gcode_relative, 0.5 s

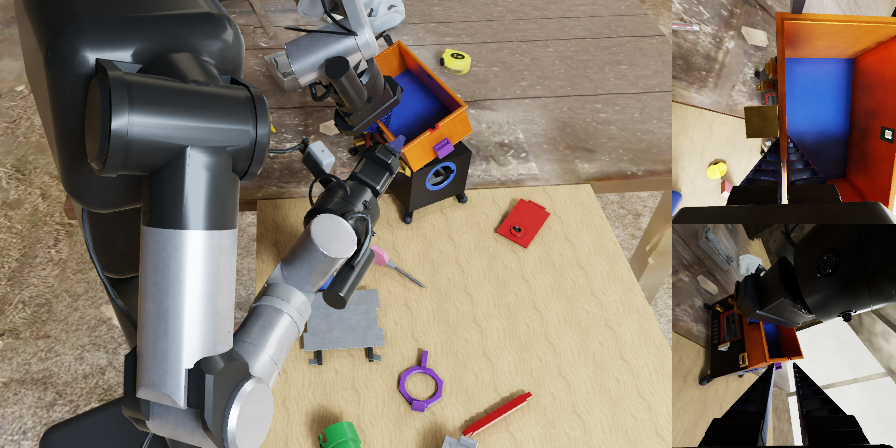R 352 -42 221, 76 64 -6, 26 -22 94, 28. L 398 75 158, 47 29 -83, 88 -3 48, 7. Camera -108 -718 895, 32 61 -73, 89 -46 0

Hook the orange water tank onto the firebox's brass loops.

T1 G91 G1 X0.0 Y0.0 Z0.0 A0.0 B0.0 C0.0 S28.6
T2 G91 G1 X2.2 Y-0.2 Z0.5 A0.0 B7.1 C0.0 S0.0
